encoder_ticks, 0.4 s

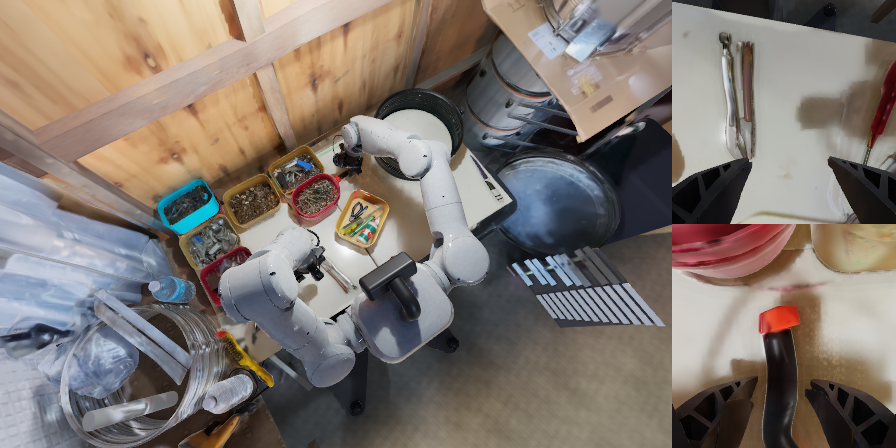R joints -170 69 117 -54 68 4 51, 531 -223 33, 0 15 -99, 100 -5 0, 42. L joints 119 84 -108 -131 -26 -21 -22, 235 121 134, -13 -2 -99, -18 98 0, 56. Camera 27 151 1258, 26 -16 -95, -53 -85 0
109,2838,3378,1432,2817,2088,2632,42,3404,3003,821,555,1754,1809,1796,56

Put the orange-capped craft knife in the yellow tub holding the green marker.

94,2853,3356,1451,2834,2072,2626,0,3404,3003,821,555,1754,1809,1796,56
